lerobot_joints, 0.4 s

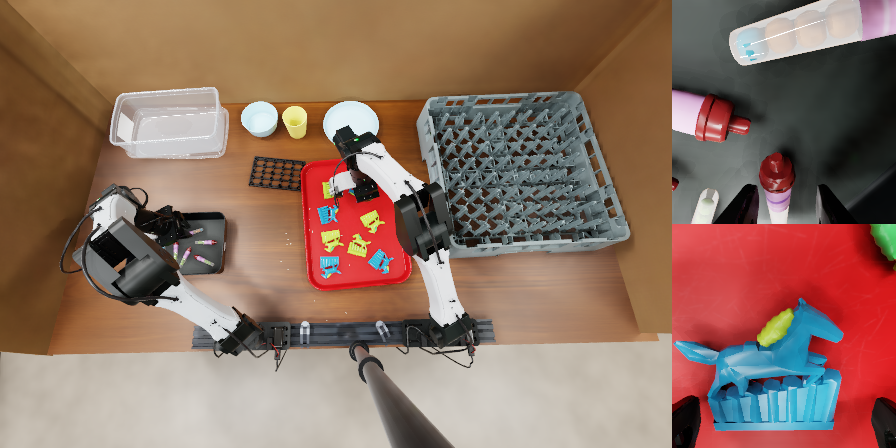R joints 26 140 116 -67 11 -78, 428 -68 21, 6 -17 -98, 97 25 1, 78. L joints 44 122 84 -59 15 -65, 296 465 24, 10 -27 -96, 94 33 0, 28. Camera 29 30 895, 31 -1 -95, -2 -100 0
{"right_j1.pos": 26.2, "right_j2.pos": 139.8, "right_j3.pos": 116.0, "right_j4.pos": -67.2, "right_j5.pos": 10.6, "right_j6.pos": -78.2, "right_grip.pos": 84, "left_j1.pos": 44.0, "left_j2.pos": 121.7, "left_j3.pos": 84.2, "left_j4.pos": -59.3, "left_j5.pos": 15.0, "left_j6.pos": -64.7, "left_grip.pos": 30}

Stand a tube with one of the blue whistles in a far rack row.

{"right_j1.pos": 25.9, "right_j2.pos": 139.7, "right_j3.pos": 114.4, "right_j4.pos": -67.2, "right_j5.pos": 10.5, "right_j6.pos": -78.5, "right_grip.pos": 43, "left_j1.pos": 43.8, "left_j2.pos": 122.1, "left_j3.pos": 83.1, "left_j4.pos": -59.4, "left_j5.pos": 15.0, "left_j6.pos": -64.4, "left_grip.pos": 3}
